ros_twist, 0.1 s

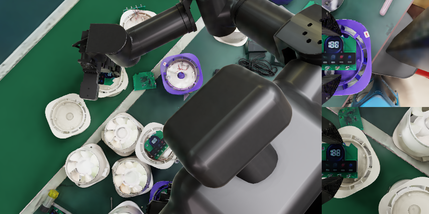R 436 -2 123, 0 0 -100, 82 57 0, 60. L -14 172 101, -8 -4 -100, -55 83 1, 72. Camera 107 85 1187, 10 -12 -99, -75 -66 0

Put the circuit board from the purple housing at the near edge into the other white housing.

right_twist: {linear: {x: 0.000, y: 0.000, z: 0.000}, angular: {x: 0.00, y: 0.00, z: 0.00}}
right_gripper: {position: 0.019}
left_twist: {linear: {x: -0.005, y: 0.001, z: 0.003}, angular: {x: 0.00, y: 0.00, z: 0.00}}
left_gripper: {position: 0.073}
